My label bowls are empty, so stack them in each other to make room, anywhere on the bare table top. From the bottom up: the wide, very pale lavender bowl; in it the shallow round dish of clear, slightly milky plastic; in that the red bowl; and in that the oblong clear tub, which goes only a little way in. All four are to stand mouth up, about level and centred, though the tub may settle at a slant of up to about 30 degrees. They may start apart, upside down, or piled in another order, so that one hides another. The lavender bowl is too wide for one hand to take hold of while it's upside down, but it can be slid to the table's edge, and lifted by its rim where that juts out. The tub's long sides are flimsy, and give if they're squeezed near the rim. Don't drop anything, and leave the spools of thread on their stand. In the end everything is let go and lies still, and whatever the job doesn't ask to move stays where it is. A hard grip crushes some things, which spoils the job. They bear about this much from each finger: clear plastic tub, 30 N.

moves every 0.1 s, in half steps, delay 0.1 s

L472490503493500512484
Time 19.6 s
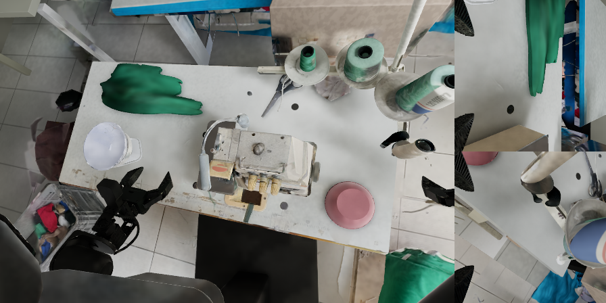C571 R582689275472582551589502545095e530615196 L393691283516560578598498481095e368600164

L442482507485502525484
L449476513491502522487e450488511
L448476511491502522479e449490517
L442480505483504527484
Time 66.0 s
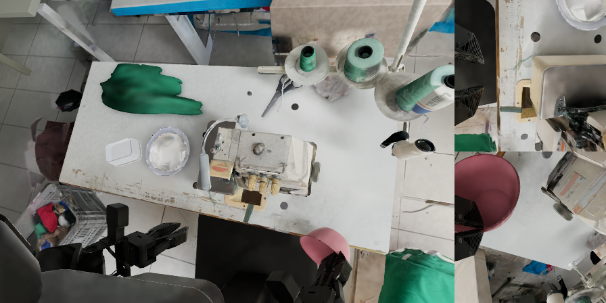C571 R522682222539572558579442519002e509565137 L420682235539587530592466479032e330580182

R482498497491508517498e542498504
R472506493485508521498
R474500503491508519498
R476502503491508517498e530510508
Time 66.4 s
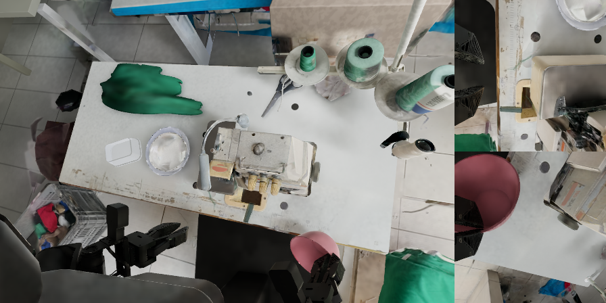C571 R517683221531582548588457518002e514564138 L420682235539587530592466479032e330580182

R476506497487510519498e537516510
R472500507491506519498
R474500507491508519498
R474504503489510519498
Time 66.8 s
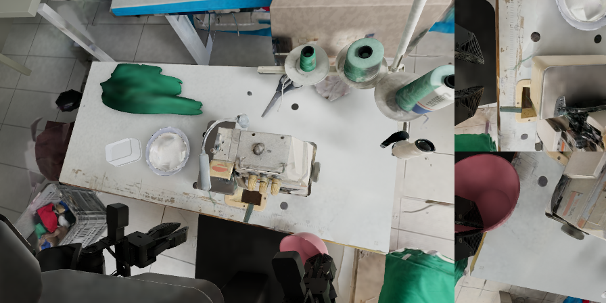C571 R512685219522590537594471515002e517567139 L420682235539587530592466479032e330580182

R472504507489510519498e515528511
R482502507495506510498e527522513
R487500513496504508498
R476504503493506512498
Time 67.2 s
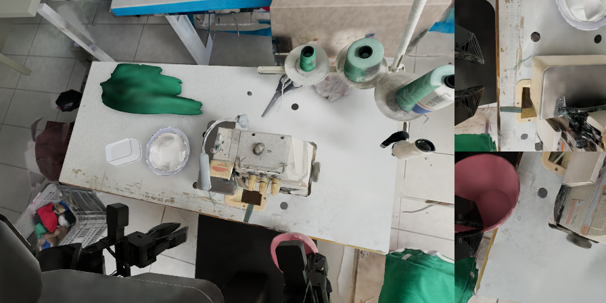C571 R508686219515594531597480511002e518571140 L420682235539587530592466479032e330580182

R472504507491508515498
R476504507493508514498e505530514
R477502513495508512498e511530515
R480504509493506510498
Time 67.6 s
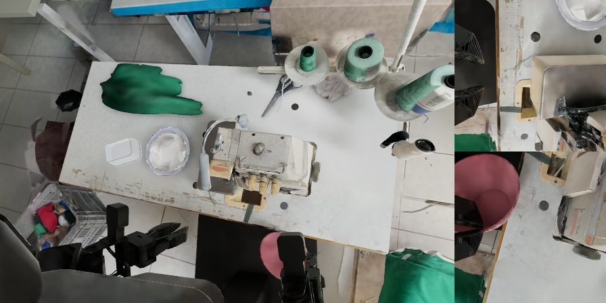C571 R501687218506597523600492506002e516577142 L420682235539587530592466479032e330580182

R475504513493506512498
R473504513493508514498
R479504513497506510498e503526514
R481504511496506508498e511524515
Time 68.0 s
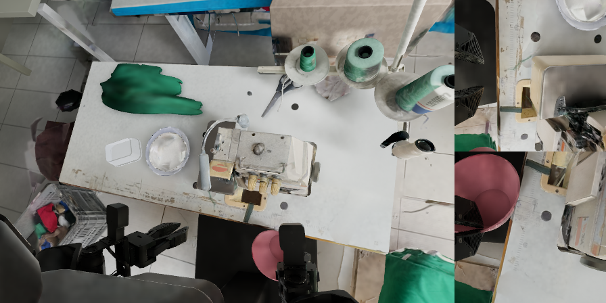C571 R495688220498598518600502501002e514583145 L420682235539587530592466479032e330580182

R480506505492504508498
R476506509493506510498
R473506511495506512498
R474506509495506512498e503526518
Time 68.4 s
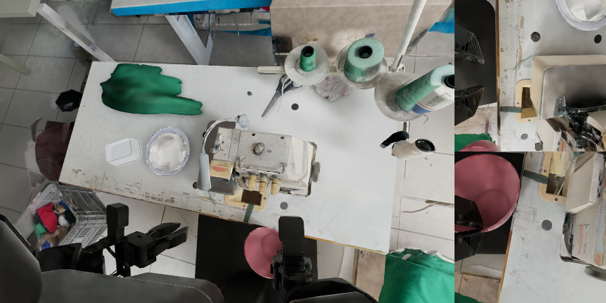C571 R490690221491599512600510498002e512589148 L420682235539587530592466479032e330580182

R476506507495506510498e507526520
R482508509492504508498
R474508507493506510498
R471506516495508510498e495526520
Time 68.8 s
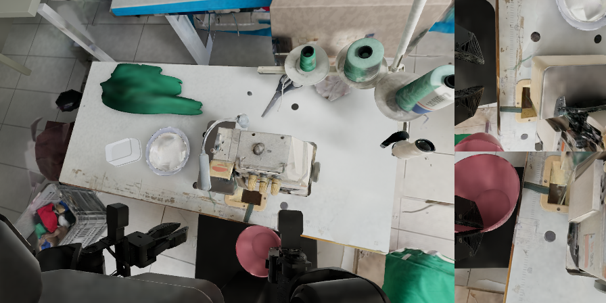C571 R485691222483598508598517493002e511594152 L420682235539587530592466479032e330580182

R470506510495506510498e503524522
R484508509496502506498
R482506509496502506498
R475504511496504506498
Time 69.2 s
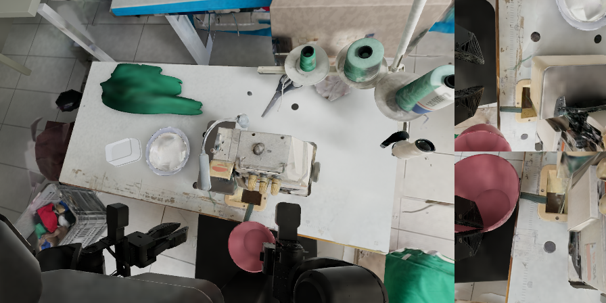C571 R480692223478597505597523489002e510598156 L420682235539587530592466479032e330580182

R473504515496504506498e503522522
R471504516496504506498e513520521
R479508511496502506498
R473506511496502506498
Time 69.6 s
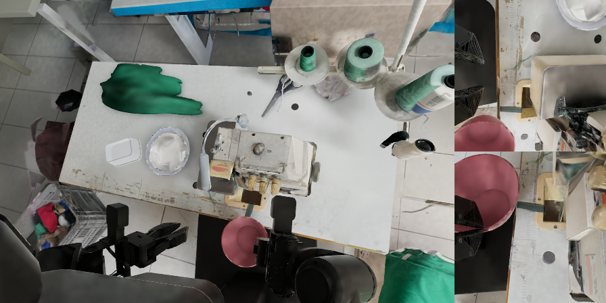C571 R475693226473596503595527486002e508602159 L420682235539587530592466479032e330580182

R471504512496502506498
R475502513496502506498e515514519
R481502513e531512516
R488506509
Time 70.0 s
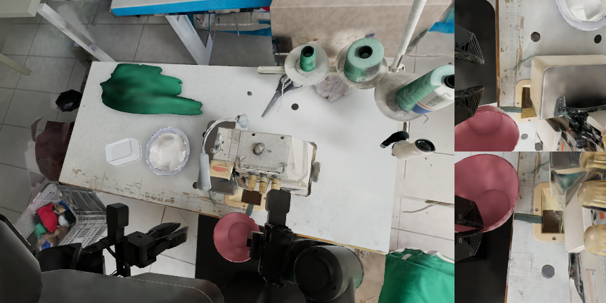C571 R470693228470595501594530483002e507605162 L420682235539587530592466479032e330580182

R483504511
R481502511
R483500511e533504512
R484500509e545504514
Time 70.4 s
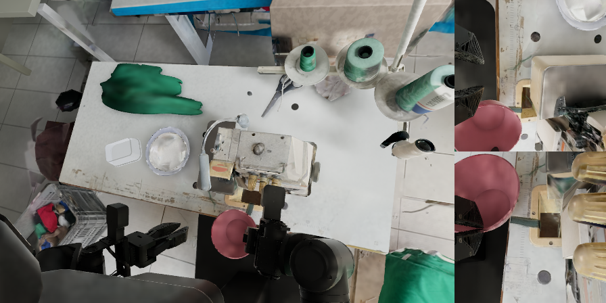C571 R466694231470595501594530482002e509607165 L420682235539587530592466479032e330580182

R494504502
R490502503
R490502505e529502511
R488500505e539500514
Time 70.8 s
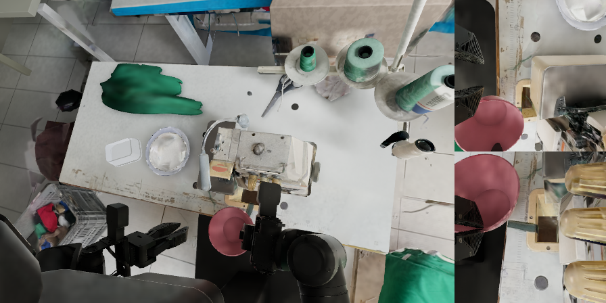C571 R465694232470595501594530483002e514607167 L420682235539587530592466479032e330580182

R496502500
R494502502
R492502504e527502513
R490500505e531500516
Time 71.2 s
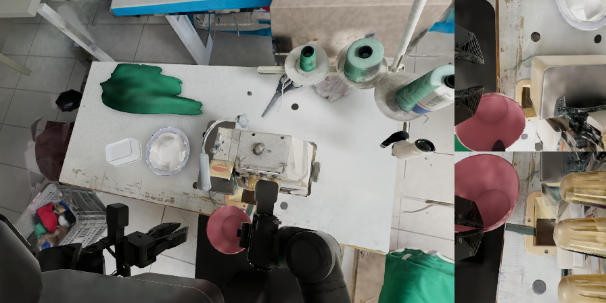C571 R464695233470595501594530483002e518608169 L420682235539587530592466479032e330580182

R494502500
R492502502
R492500504
R490500505e519502513
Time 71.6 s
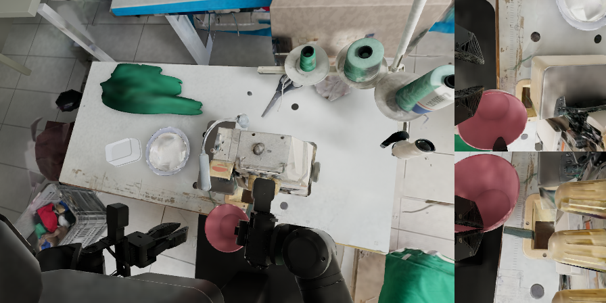C571 R462695234470596501594529484002e522609172 L420682235539587530592466479032e330580182

R490500503e525502515
hold
hold
hold
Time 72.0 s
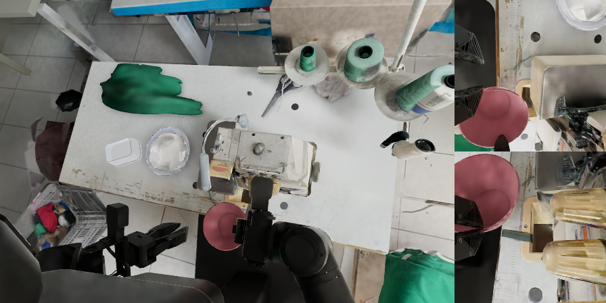C571 R461695235470595501594530484002e524609173 L420682235539587530592466479032e330581182

hold
L520510501500498502500
L540518502500498506500
L554520503502500504500
L552518507502500504500
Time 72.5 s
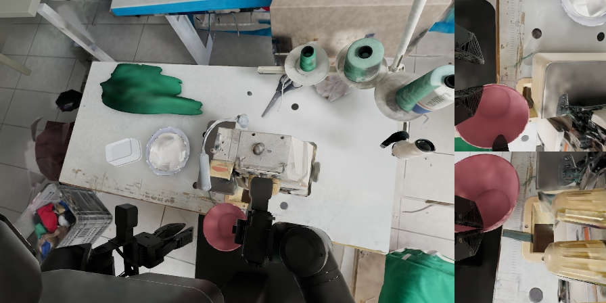C571 R461695234470595501594530484002e524609173 L425685235536588531593469480032e335586180

L532514502
L522516507
L510526507
L510524507
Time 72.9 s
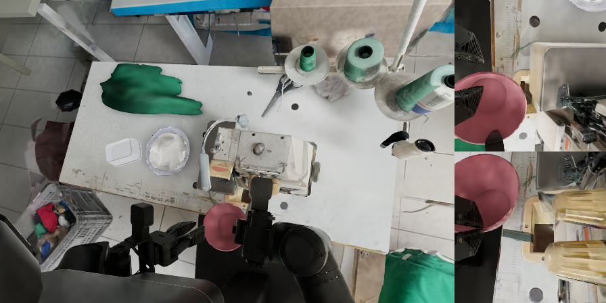C571 R461695234470595501594530484002e524609174 L431689236535588531593470480032e342594178

L508520508
L506514506
L504512504500500500492
L504512502500502500492
